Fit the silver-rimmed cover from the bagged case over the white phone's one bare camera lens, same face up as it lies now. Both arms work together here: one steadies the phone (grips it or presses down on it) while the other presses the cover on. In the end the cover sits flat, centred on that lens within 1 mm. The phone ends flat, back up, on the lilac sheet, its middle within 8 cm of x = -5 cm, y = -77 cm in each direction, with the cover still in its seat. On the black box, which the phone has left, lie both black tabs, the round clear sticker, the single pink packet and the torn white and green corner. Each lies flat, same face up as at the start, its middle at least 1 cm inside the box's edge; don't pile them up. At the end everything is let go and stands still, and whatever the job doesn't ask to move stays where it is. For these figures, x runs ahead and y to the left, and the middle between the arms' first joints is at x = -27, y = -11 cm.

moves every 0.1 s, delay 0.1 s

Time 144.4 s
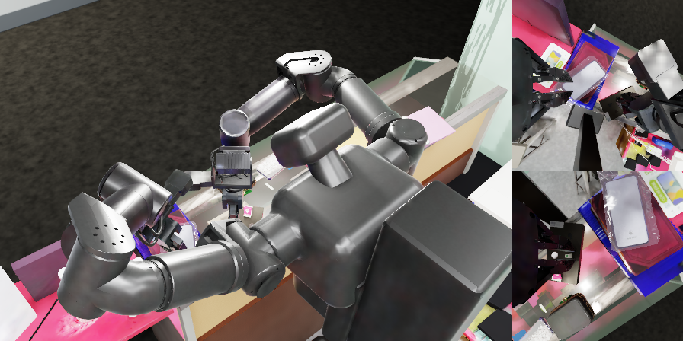C548 R482782448499600500500500600018e539693498 L448762411512597520586500449021e440652331

R499484501
R499488501
R499488504500499500540
R500487507500499500540
R498486510501500501540e505496503
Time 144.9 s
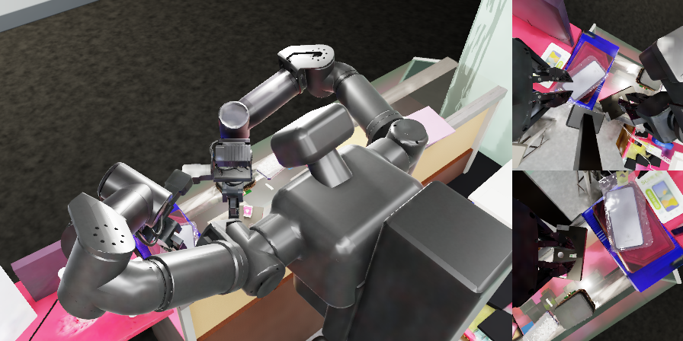C548 R482776449500600499499501600045e540689499 L448762411512597520586500449021e440652331

R498486510501501501540e505495503
R498487508500501500533
R498486509500500500523
R498486510500500501510
R498489508
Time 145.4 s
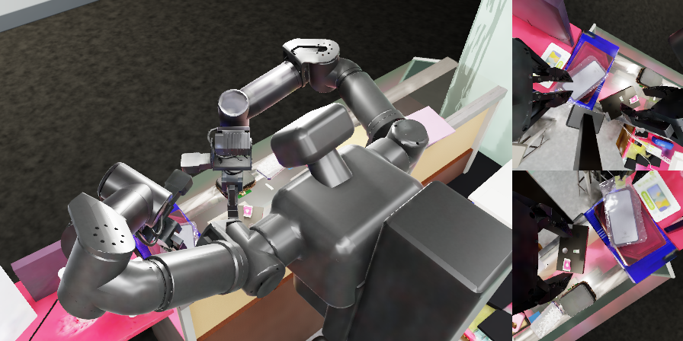C548 R482769453499600500499500600090e542686500 L448762411512597520586500449021e440652331

R499489507
R499488507
R498486510
R498486510e502484498
R498486510e502482498
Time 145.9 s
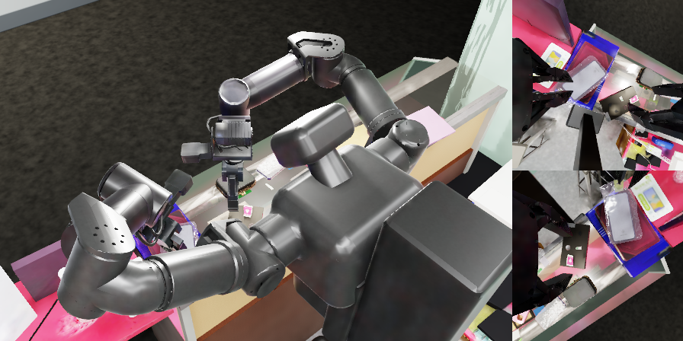C548 R482764456499600499499501600090e544682500 L448762411512597520586500449021e440652331

R499486511
R499486511
R499490508
R499495505
R500499502e499494498
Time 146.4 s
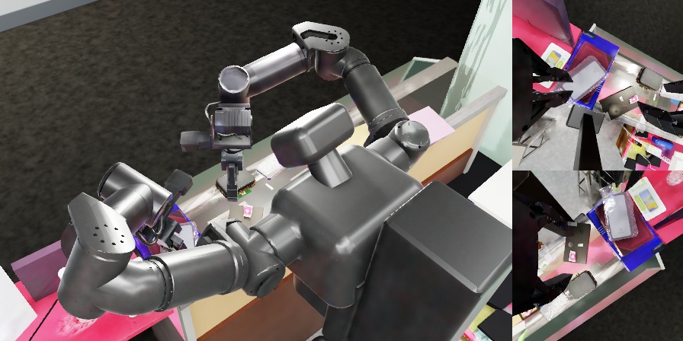C548 R482759459499600500499500600090e545677500 L448762411512597520586500449021e440652331

Re499494498
R499499502
hold
hold
hold
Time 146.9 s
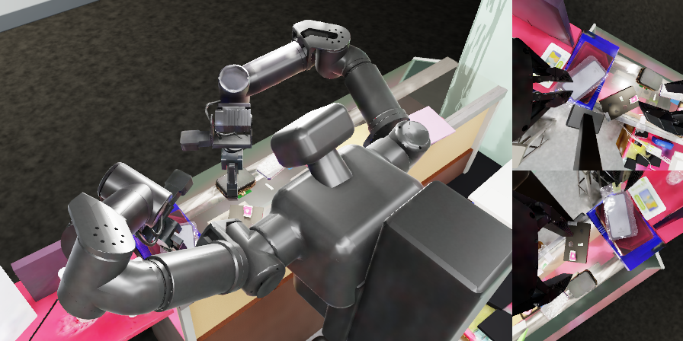C548 R482758460499600500499500600090e545675499 L448762411512597520586500449021e440652331

hold
hold
hold
hold
hold
hold
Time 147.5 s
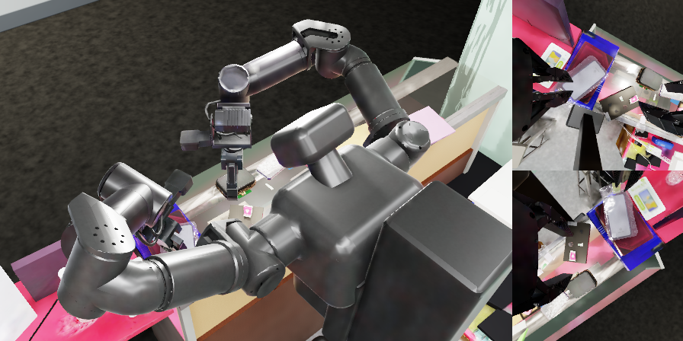C548 R482758460499600500499500600090e545675499 L448762411512597520586500449021e440652331

hold
hold
hold
hold
hold
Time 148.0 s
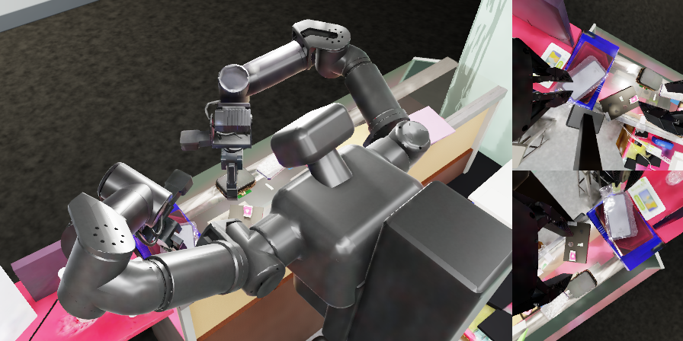C548 R482758460499600500499500600090e545675499 L448762411512597520586500449021e440652331

hold
hold
hold
hold
hold
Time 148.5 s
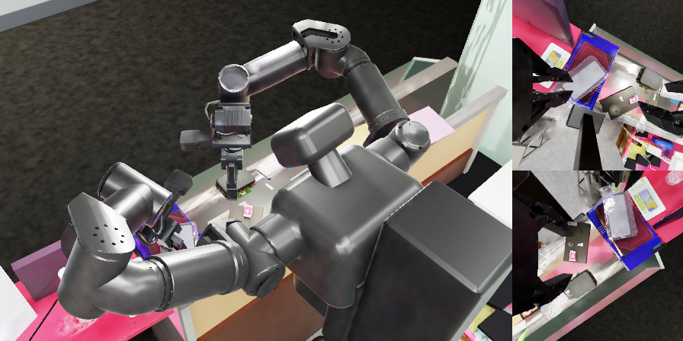C548 R482758460499600500499500600090e545675499 L448762411512597520586500449021e440652331

done
